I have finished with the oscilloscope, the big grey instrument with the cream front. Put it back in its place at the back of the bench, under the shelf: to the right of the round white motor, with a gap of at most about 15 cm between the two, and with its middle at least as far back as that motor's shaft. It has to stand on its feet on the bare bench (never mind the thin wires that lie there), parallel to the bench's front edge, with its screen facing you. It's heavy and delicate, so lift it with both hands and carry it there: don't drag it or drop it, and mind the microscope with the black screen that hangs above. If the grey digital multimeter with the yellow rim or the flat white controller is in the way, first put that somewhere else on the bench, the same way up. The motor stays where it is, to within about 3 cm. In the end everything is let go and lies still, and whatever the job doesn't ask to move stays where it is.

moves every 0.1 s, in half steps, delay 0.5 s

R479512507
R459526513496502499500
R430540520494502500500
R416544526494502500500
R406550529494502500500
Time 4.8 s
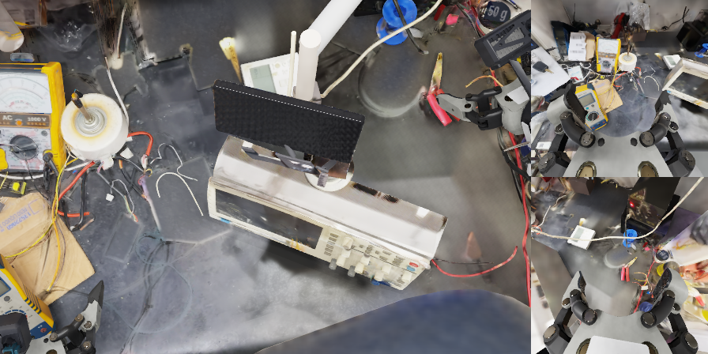C574 R572704349458557570584497553121e600699233 L440702280487528595599498514121e449673141

R404550531494502500500
R403552528494502500500
R403550528494502500500
R403550528494502500500
R402550530494502500500
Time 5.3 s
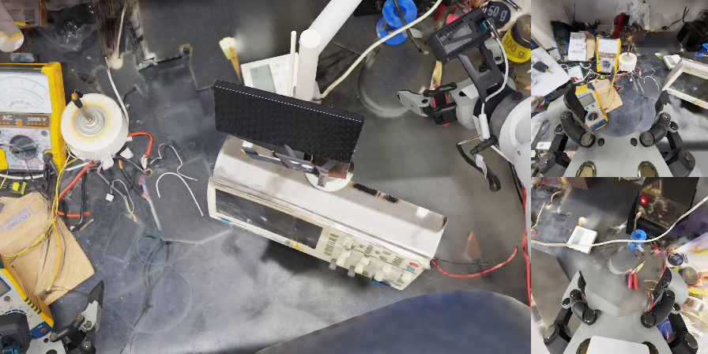C574 R557714355462561569586497551121e593700237 L440702280487528595599498514121e449673141

R403552528494502500500
R403550528494502498500
R407548528494502498500
R407546528494502500500
R420540525494502500500
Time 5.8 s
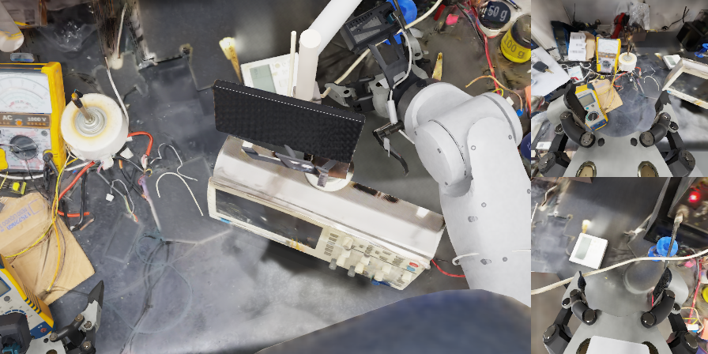C574 R535727362465565567588498548121e580699246 L440702280487528595599498514121e449673141

R427534521494502498500
R445524518
R455518512
R477510506
R489502501
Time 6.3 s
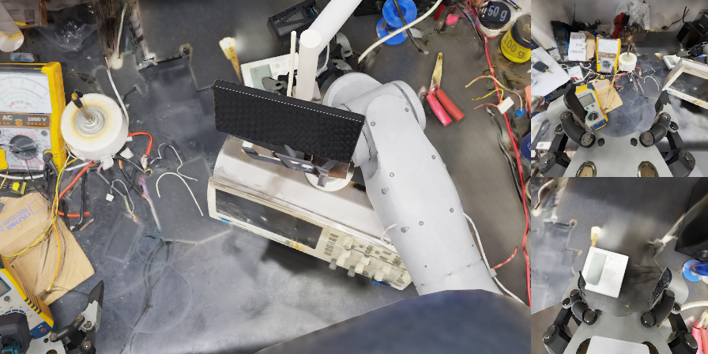C574 R514740369467569564589500546121e568695255 L440702280487528595599498514121e449673141

R496498501
hold
hold
hold
hold
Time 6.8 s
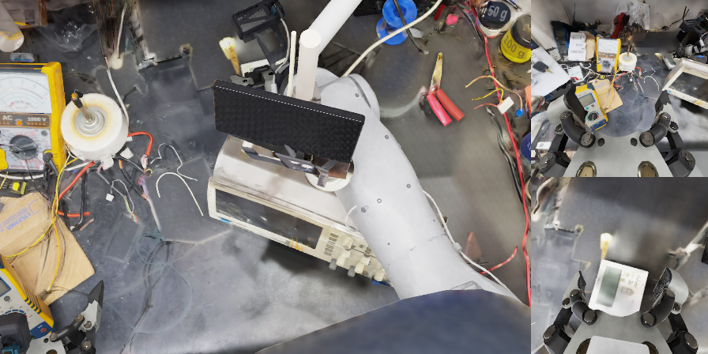C574 R506744372468570564589500545121e561691261 L440702280487528595599498514121e449673141

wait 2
R502514501492504498500
R506528500487508494500
R505530497487506494500
R504526493489504495500
R504522493490502497500
R502518494492502498500
R501510496
R501504498
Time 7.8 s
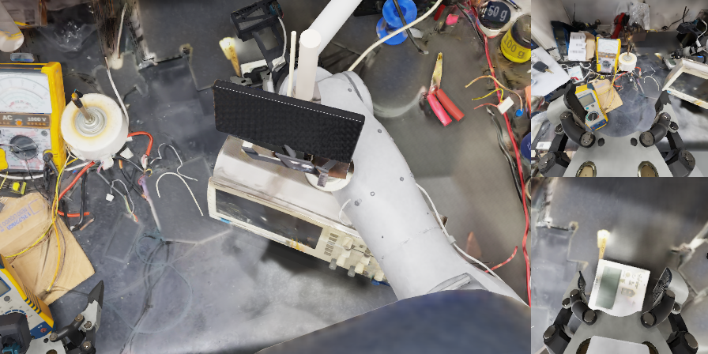C574 R506748371472575560591500542121e560689263 L440702280487528595599498514121e449673141

hold
hold
R502500501500500500460
R502500501500500500460
R502500501500500500460
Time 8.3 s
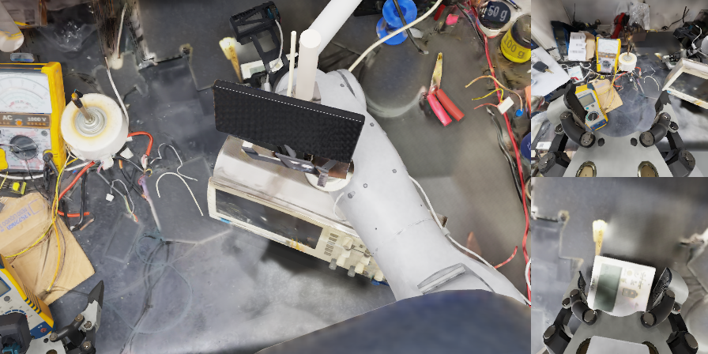C574 R507752370475578557591500541121e558687265 L440702280487528595599498514121e449673141

R502502501500500500460
R502502501500500500460
R500500500500500500460
R504494501
R506488502
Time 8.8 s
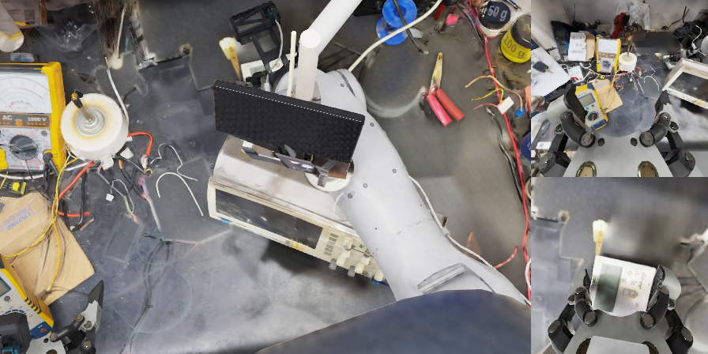C574 R507752370475578557591500541106e558687265 L440702280487528595599498514121e449673141

R513486504
R517490505
R518494503
R516494502
R514494502
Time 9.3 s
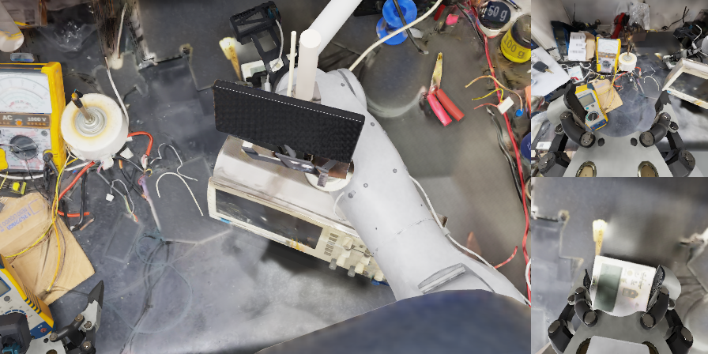C574 R507751370475579557591500541106e559688265 L440702280487528595599498514121e449673141

R513494504
R512494503
R508496502
hold
hold
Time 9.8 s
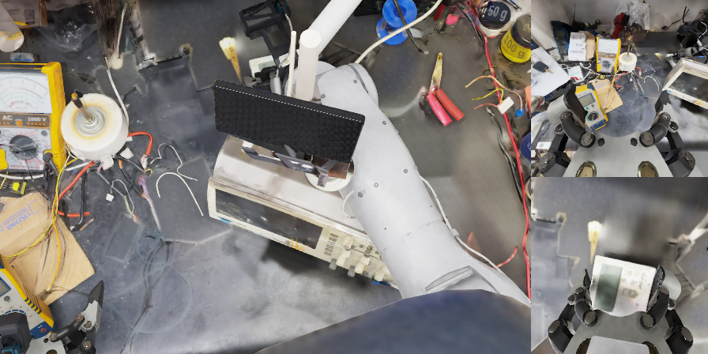C574 R511749371475578557591500541106e560689265 L440702280487528595599498514121e449673141

hold
R520494489
R540490478
R567488469501502498490
R580488460
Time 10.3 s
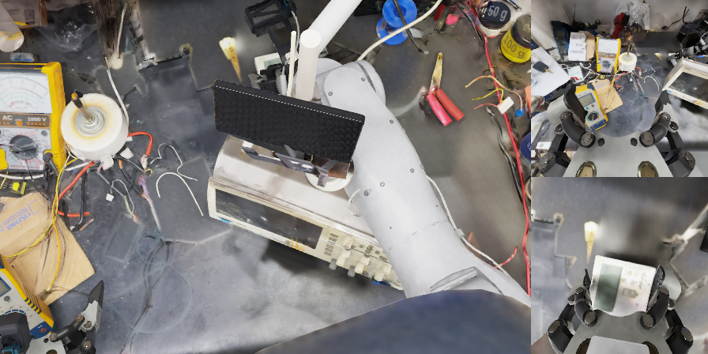C574 R512748371475578557591500541106e563690263 L440702280487528595599498514121e449673141

R591488457499504498490
R596492455
R596492457
R596496455501504496490
R597498453
R595502450
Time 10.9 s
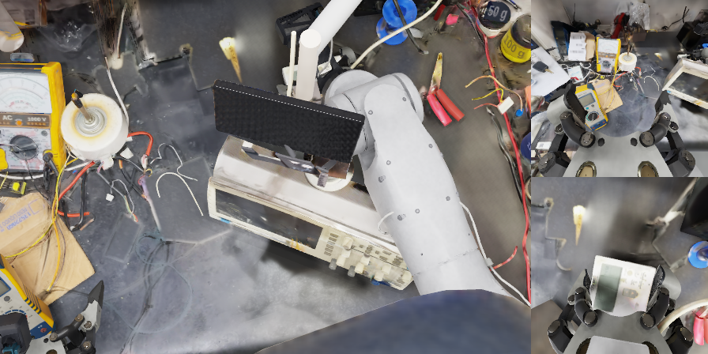C574 R527745363476579556592500540106e571696254 L440702280487528595599498514121e449673141

R596506448498504499490
R594510446498506499490
R582514444500506500490
R576516445502506501490
R555524453
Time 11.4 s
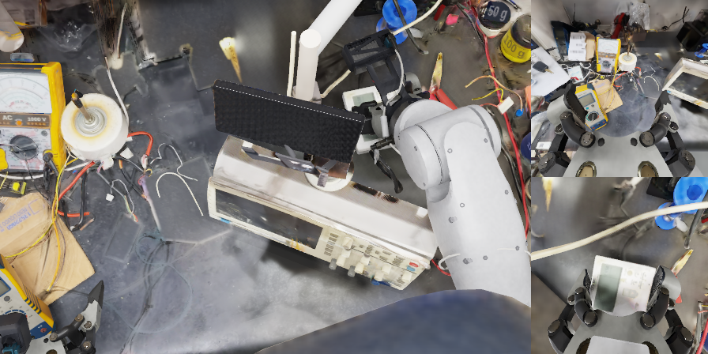C574 R550743352477579557592499538105e583701240 L440702280487528595599498514121e449673141

R542530462499504502490
R519530478
R507528491
R499518498
R497510497
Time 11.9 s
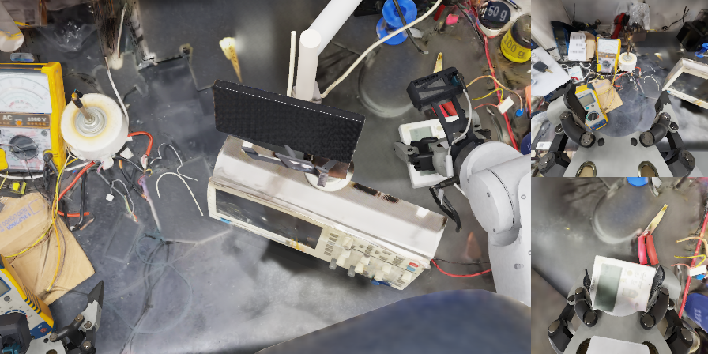C574 R569746340479579558594499534105e592701226 L440702280487528595599498514121e449673141

R498502499
hold
hold
hold
hold
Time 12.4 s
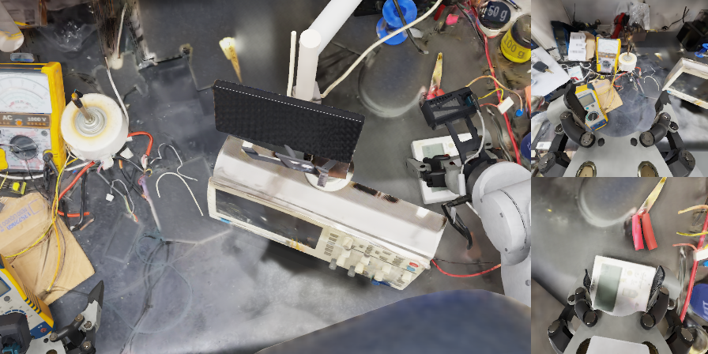C574 R572751337479579558594500533105e594700222 L440702280487528595599498514121e449673141

hold
hold
R498500499500500500517
R498500499500500500517
R500500500500500500515
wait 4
R502476494 L512504508497510497500
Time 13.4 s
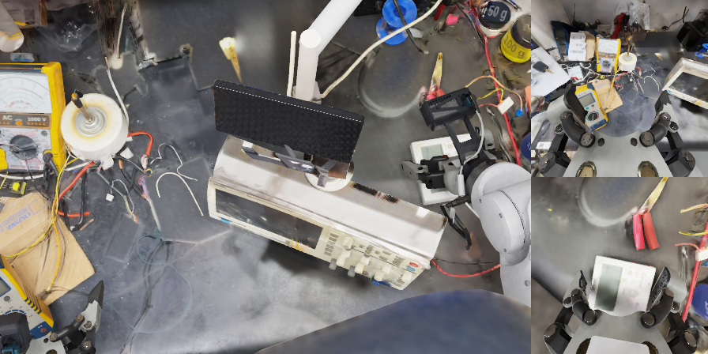C574 R572751337479579558594500533121e594700222 L440702280487528595599498514121e448673141

R503452490 L526508518491518493500
R497422497505500504500 L535510529487526494500
R491408504508502509500 L544510535488534492500
R480400505513502514500 L547510538486538490500
R472396502516502517500 L547512538484538491500
R469402479519502520500 L551510541484538491500
R468410458521502521500 L551512541484538489500
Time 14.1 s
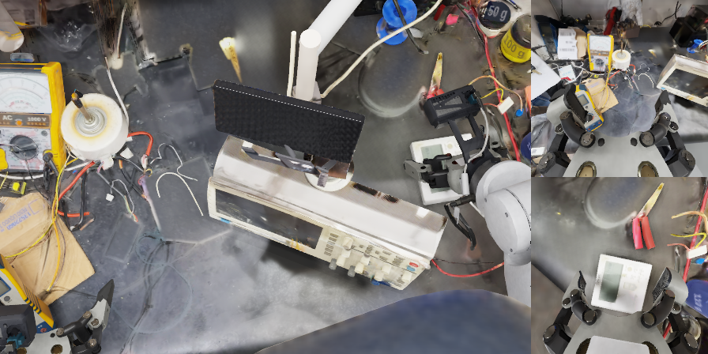C574 R571743336478578558594501534121e594700221 L446704282499534594600494503121e444674145

R472434430524502519500 L550512543484538489500
R475448412526502518500 L550512543484538489500
R478476394522502517500 L550510543486540490500
R478490388520500516500 L550512543484540489500
R479510384519500514500 L550512543484538491500
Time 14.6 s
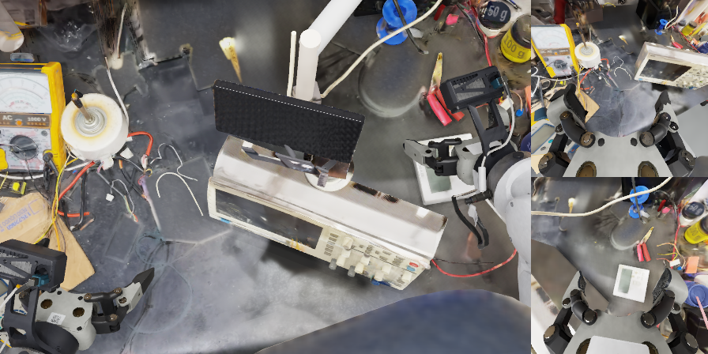C574 R564718333468564570594510534121e591698211 L460708291535546582594482470121e431680162

R483522385520502512500 L552510544484538489500
R482536387518500511500 L551510541484536489500
R482548389516500511500e524402438 L547510540486534490500
R483552406514500508500e533434466 L542508535488530490500
R482552418511498505500 L536508533488526492500
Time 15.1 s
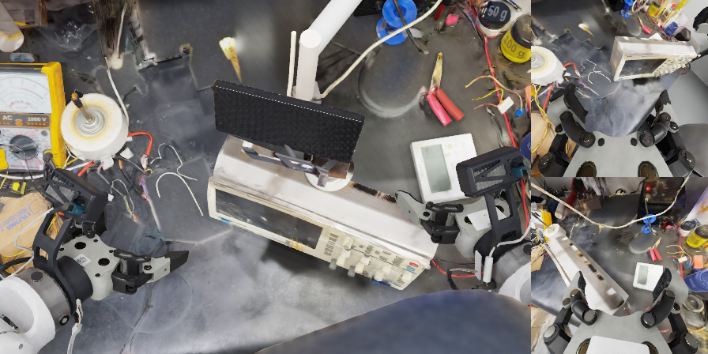C574 R558708311461538584592515537121e588682182 L473712300565551556575466443121e424683187

R485542442509498505500 L528506525491522495500
R488538455508500502500 L523504521493518496500
R494522476 L511502512496508499500
R496512491e514500502 L505500505e495490511
Re514500502 Le491494502
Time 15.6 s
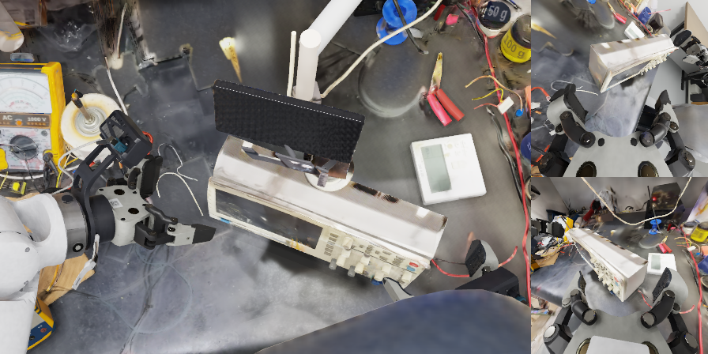C574 R554715288459517589591515539121e590663165 L485715308582550527552452429121e426683211

R499502498
hold
hold
hold
R487506509 L517502499
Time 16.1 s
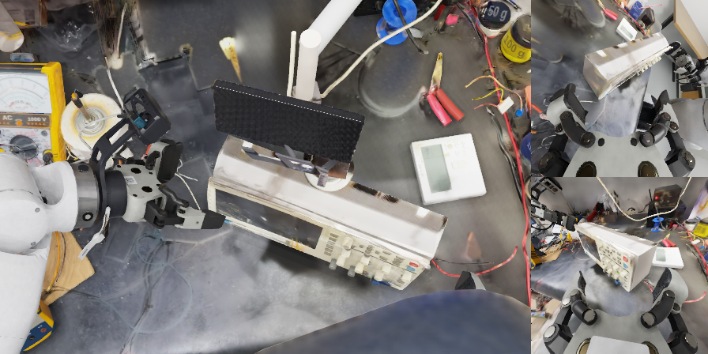C574 R553719283459514590591515539121e591661165 L488715310585549520546449427121e428680221

R476510518 L534508497
R467506528 L548512493
R468506531 L548512491
R475502528e501530517 L538508496
R484498527e508526517 L530504502
R484496518 L522502504
R486496513 L516502501
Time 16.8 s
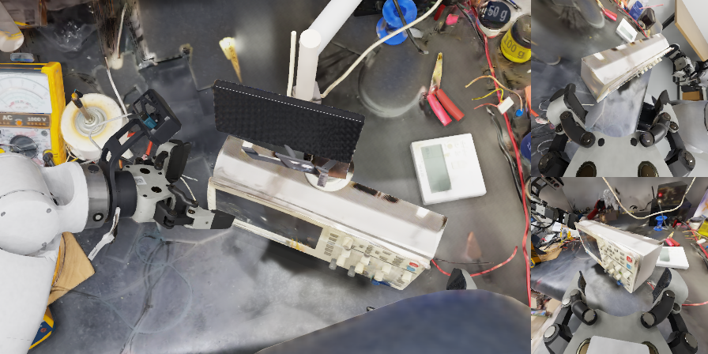C574 R549721285458515590591515540121e591664166 L493716310585550520547450427121e429681221

R486496506501496502500 L516500496499500498500
R486494504 L521498491499502496500
R485494502501496502500 L529496487500506494500e498498501
R481492501 L535492485500508492500e499498502
R479488502503494503500 L538488484500508492500
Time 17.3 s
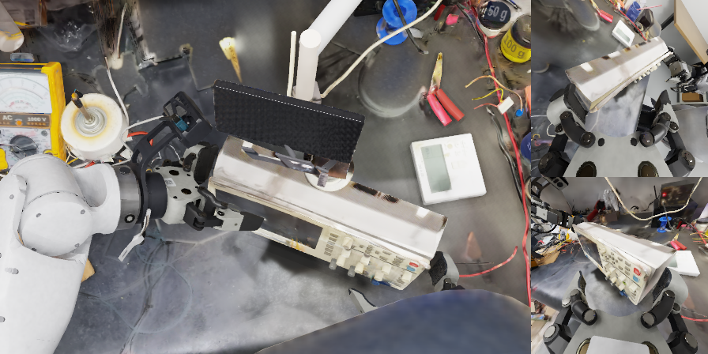C574 R545722290458514590591515540121e590669169 L499717311585549520547449427121e432683221

R476484504503494505500 L542484485501508490500
R478476504505494505500 L543476487503508488500
R477470506507494506500 L544468490504508487500
R477458506507494506500 L543456487503508488500
R478444504507494506500 L543444487503508488500
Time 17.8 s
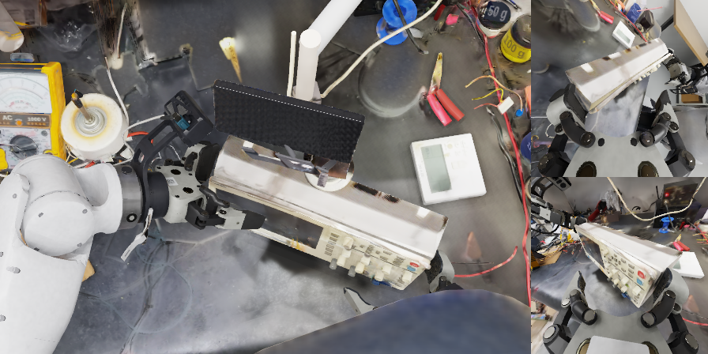C574 R544722290458514590590515540122e590670169 L500717311585549520547449428121e432682221

R476438504509494507500 L541438489505508489500
R474440503509494507500 L539440488505508489500
R470452502507494506500 L537454488505508489500
R472462502507494506500 L537466488505508489500
R472470502506494508500 L537472488505508491500
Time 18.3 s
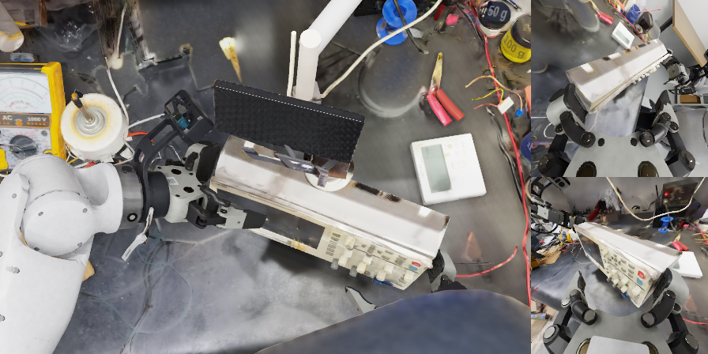C574 R544720290458515589590515540122e591669169 L500714311585548520546448428121e431682221

R472470502506494508500 L537472488505508491500
R472470502507494506500 L537472488505508491500
R472470502507494506500e507506504 L537472488505508491500
R472470502507494506500e507506504 L537472488505508491500
R472468502508492509500 L537474488505508491500
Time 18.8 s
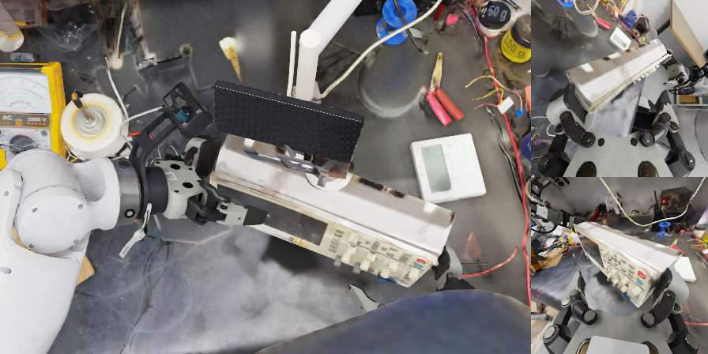C574 R545716290458515590591515540122e591667168 L501710311585548520546448428121e430681222

R469458520508488509500 L533464501503504490500
R466450538509484507500 L528456512503500490500
R466440555510482507500 L524448524505498489500
R466438561510480507500 L525450528505496489500
R464446569510478507500 L524460534505494489500
R462452574510476507500 L522468540505492489500
R465460548510482507500 L529472521505498491500
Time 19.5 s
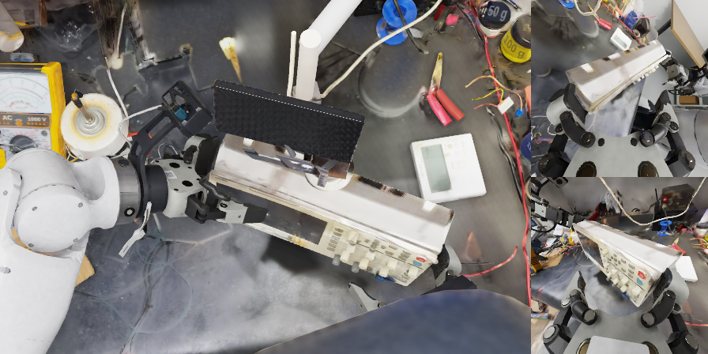C574 R544715293456516588590515542122e593670170 L500709313584549522548448430121e430681222

R464460548510480507500 L531472521505498491500
R459466557509476507500 L528472533505494491500
R459462557511478505500 L528470533505496491500
R458458559510478507500 L530468533507496490500
R455462562508474509500 L528470539507492491500
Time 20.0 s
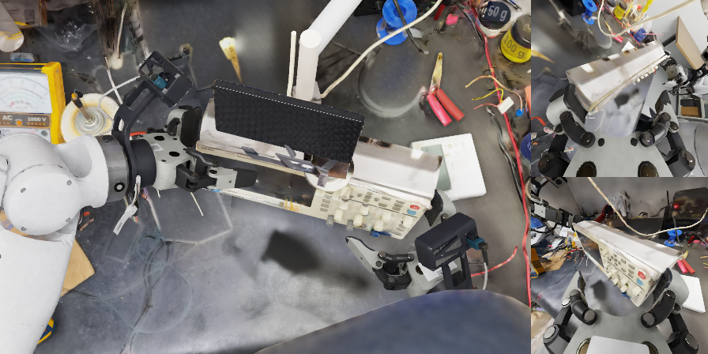C574 R542712308447515583585516551122e595682182 L496706322582548532555448435121e431680225

R456460560510476507500 L531468536507494491500
R456460560511476505500 L533466537507496491500
R453462562509474507500 L532468540505494491500
R454462551509476507500 L536468535507496490500
R456460554510476507500 L538464536509496490500
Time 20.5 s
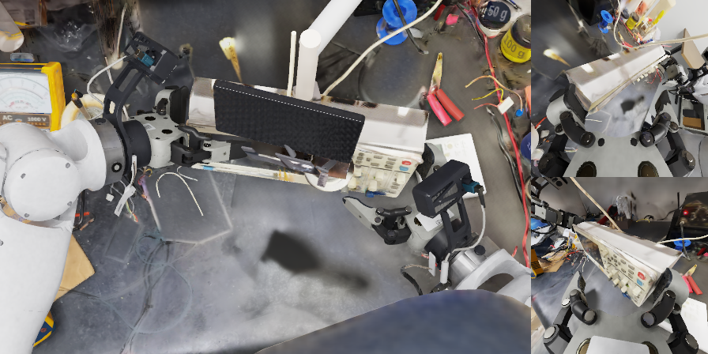C574 R540712323437515576577517561122e597692198 L492706332577548541563448443121e433679228

R451464557509474507500 L537466540507494491500
R454464537509480507500 L538466527507500491500
R454468531509480507500 L540470526507500491500
R449480533506478508500 L539478532507498491500
R450484538507478506500 L538480534509498492500
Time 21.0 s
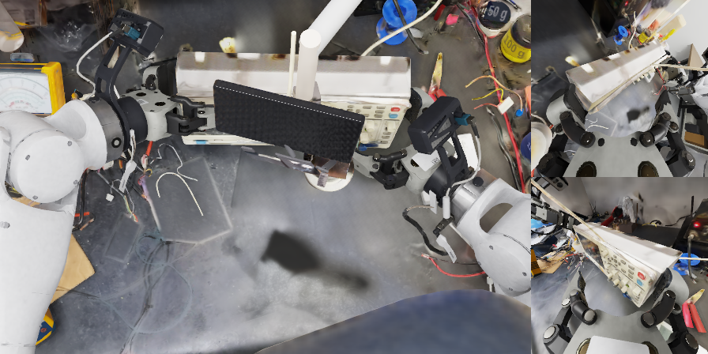C574 R538712339428514568570517570122e599698218 L489706342572548551570448450121e435678232

R451482534509478507500 L541480530509498492500
R454486514507482506500e510488553 L545486517509504492500
R459490497506488508500e515490529 L550490506507508491500
R461496485507488506500 L552492500506510493500
R461500485505490505500 L552490498508510494500
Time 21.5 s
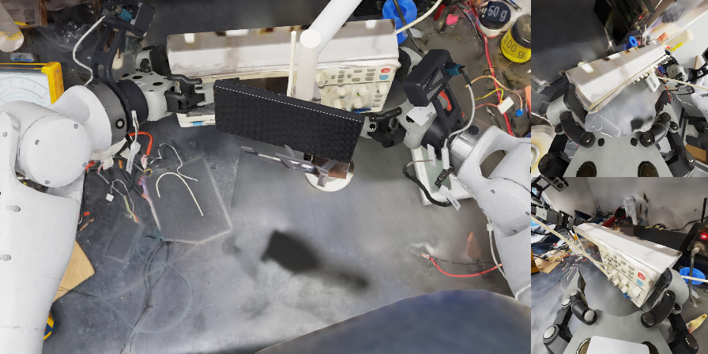C574 R535714352422514561563517576122e600699235 L486708350567548557574448458121e438676236

R461492485504490507500 L552484500509510492500
R459486482504488507500e505496512 L552482500509510492500
R459484482505488505500e509494511 L549482497506510493500
R461486483503488503500 L551480496506510493500
R462486481503490505500 L553476496506510493500
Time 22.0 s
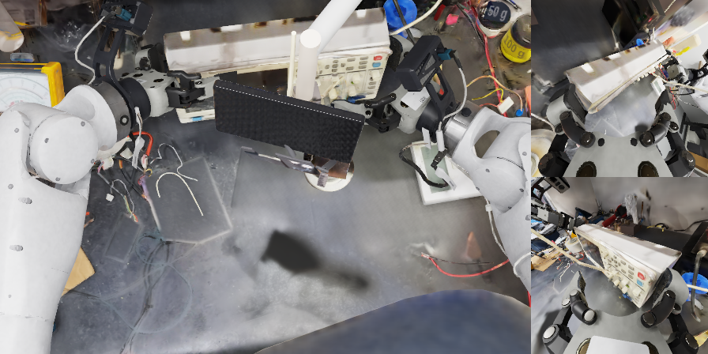C574 R534719356420514559561516578122e602697243 L486714353565548559575448460121e440676237

R466490482501492504500 L549480495506510493500
R468494481501492502500 L546484492505510495500
R468496481501492502500e511496505 L544486492503510497500
R468494481501492502500e511496505 L544484492504510495500
R469494479499490502500 L544484492504510495500
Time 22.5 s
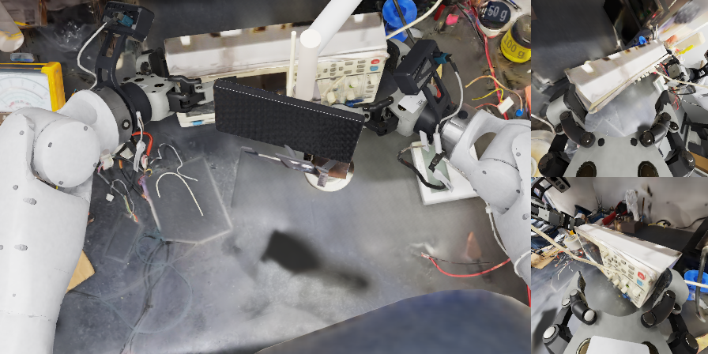C574 R534721356420514558560516579122e604696244 L485716353564549559576448460121e441676238

R468494481499490502500 L544484492504508495500
R468494481501490502500 L544484492504508495500
R468494481501490502500 L544484492504510495500
R468494481501490502500 L543484494504510495500
R468494481499490502500 L543484494504510495500
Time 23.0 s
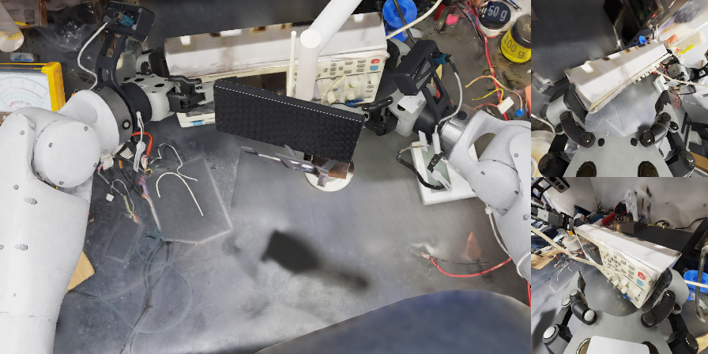C574 R534721356420514559560516578122e605696244 L485716353565549559576448460121e441676238

R468494481499490502500 L543484494504508495500
R468494481501492502500 L543484494504508495500
R477496485501494502500 L533490495503506497500
R486498490499496502500 L521496493502506499500
R495498495500498500500 L510498494502504501500
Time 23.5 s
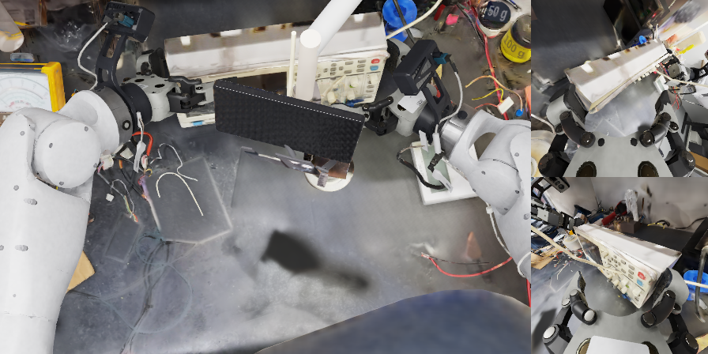C574 R534721356420514559560516578122e606696245 L485716353564549559576448460121e440676237

R505500497 L497502495499502502500
R517498490 L485500485
R529496485 L476498476
R536488462 L476492454
R533480441 L486486434
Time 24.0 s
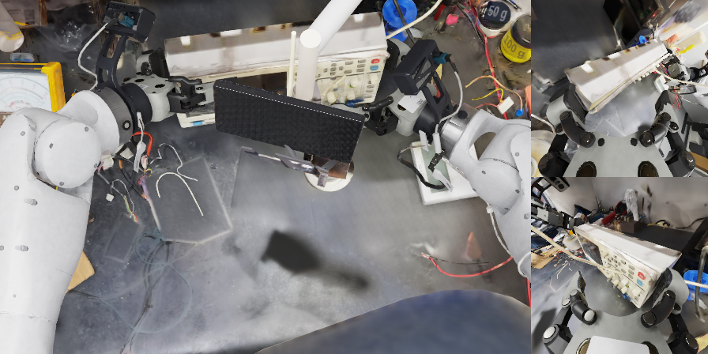C574 R534721356420514558560515578122e607695244 L485716352564549559576449460121e440676236

R526478424 L496480418
R522474417 L502478413
R515478432e539480436 L503480430
R510484449 L502486449
R506490473 L501494473
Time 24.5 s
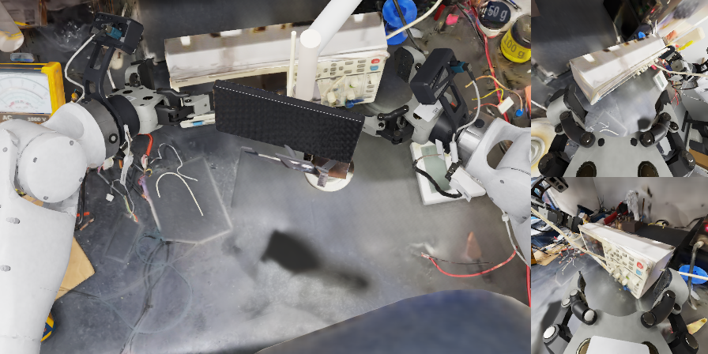C574 R540719349419514558559515579122e611694238 L482714344565549558576449459121e435679229

R503496490 L501500490
hold
hold
hold
hold
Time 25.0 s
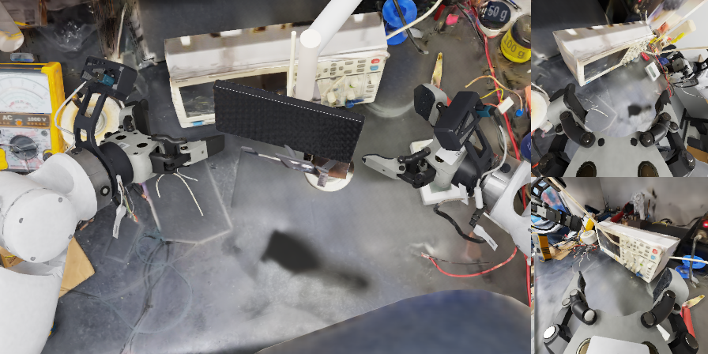C574 R543714335419514557559515579122e619691225 L482709330565549558576449459121e429683216

hold
hold
hold
hold
hold
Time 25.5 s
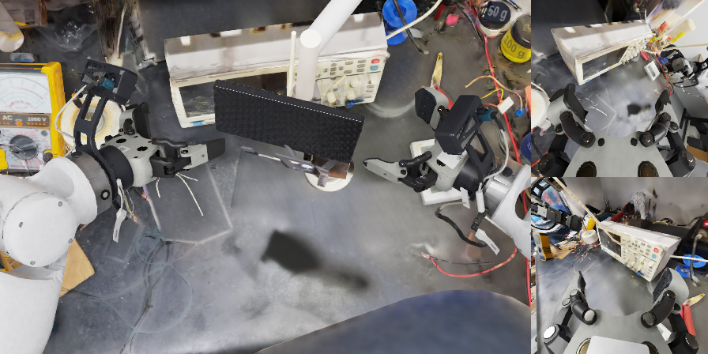C574 R544714335419514557559515579122e619691225 L482709329565549558576449459121e429683215

hold
hold
hold
hold
hold
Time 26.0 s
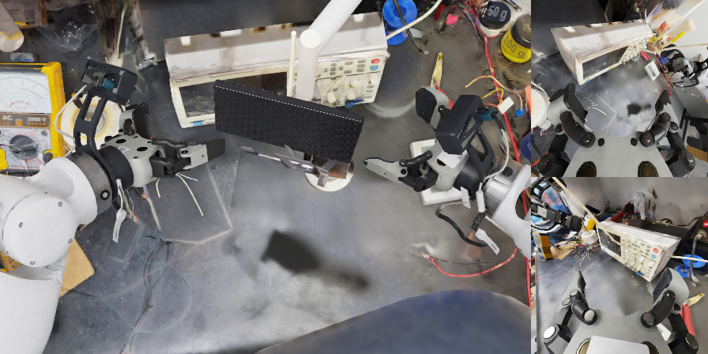C574 R544714335419514557559515579122e619691225 L482709329565549558576449459121e429683215

hold
hold
hold
hold
hold
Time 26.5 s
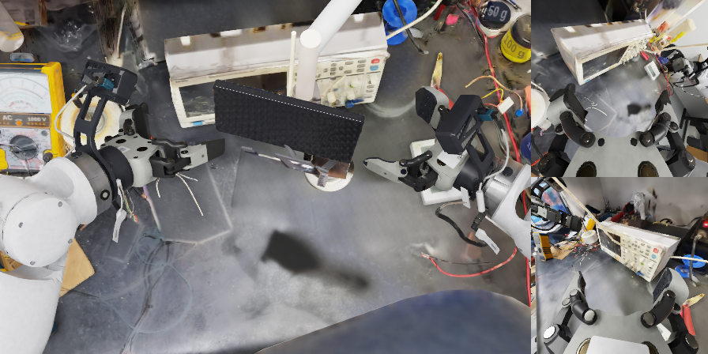C574 R544714335419514557559515579122e619691225 L482709329565549558576449459121e429683215

done
